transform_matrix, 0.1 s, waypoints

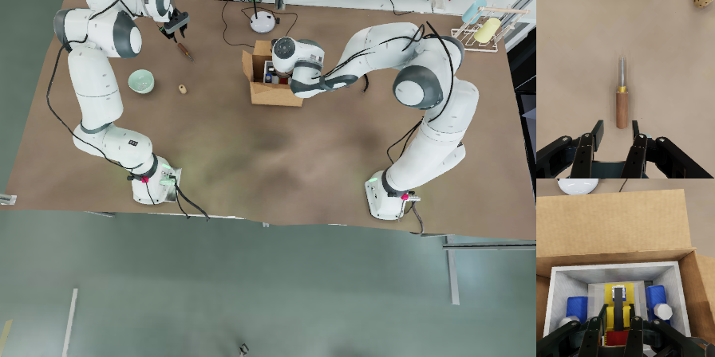R 450 -39 138, 38 -3 -93, -3 -100 2, 31. L 669 487 86, 0 0 -100, -69 73 0, 42. Camera -317 -10 1201, 26 1 -97, 6 -100 1
right matrix: 0.925 -0.034 0.378 0.450 -0.024 -0.999 -0.032 -0.039 0.379 0.020 -0.925 0.138; gripper: 0.031
left matrix: -0.728 -0.685 -0.004 0.669 -0.685 0.728 0.002 0.487 0.002 0.004 -1.000 0.086; gripper: 0.042

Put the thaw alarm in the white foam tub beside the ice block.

right matrix: 0.928 -0.034 0.370 0.451 -0.025 -0.999 -0.028 -0.037 0.371 0.017 -0.928 0.124; gripper: 0.000
left matrix: -0.725 -0.688 -0.004 0.669 -0.688 0.725 0.001 0.487 0.002 0.003 -1.000 0.086
